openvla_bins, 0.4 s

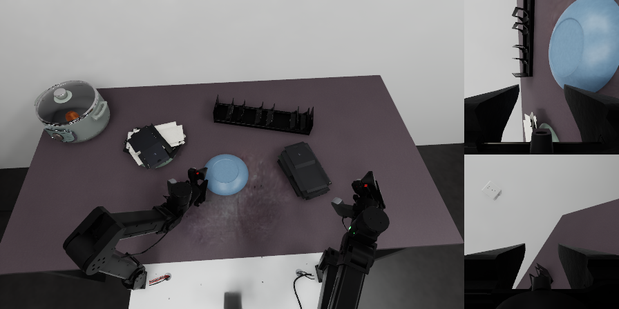R 423 74 782, 44 -74 50, 56 66 49, 44. L -99 80 978, 41 -52 75, -2 81 58, 59. Camera 986, -1 -51 -86

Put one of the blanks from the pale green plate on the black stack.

128 128 128 128 128 128 106 82 125 137 124 126 105 145
